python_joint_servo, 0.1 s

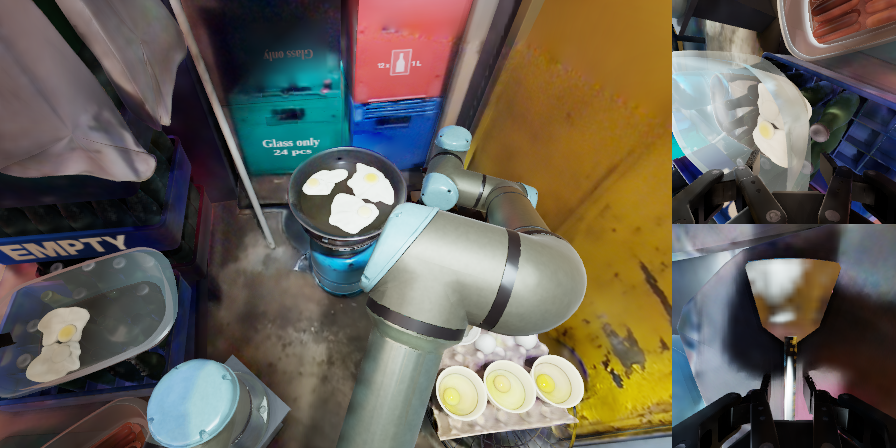R joints 109 -33 67 -119 -92 166, 668 155 126, -9 -6 -99, 56 -83 0, 39. L joints 207 -72 112 -110 -124 57, -191 612 303, 62 0 -78, -72 39 -57, 69. Camera 71 3 1005, 42 34 -84, 63 -78 0
right.servo_j([1.896, -0.571, 1.176, -2.072, -1.600, 2.891])
right.gripper.move(0.039)
left.servo_j([3.612, -1.249, 1.949, -1.923, -2.168, 0.994])
left.gripper.move(0.069)

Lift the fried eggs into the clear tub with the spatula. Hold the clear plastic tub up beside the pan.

right.servo_j([1.896, -0.568, 1.178, -2.075, -1.600, 2.891])
left.servo_j([3.609, -1.247, 1.957, -1.933, -2.170, 0.992])
left.gripper.move(0.070)
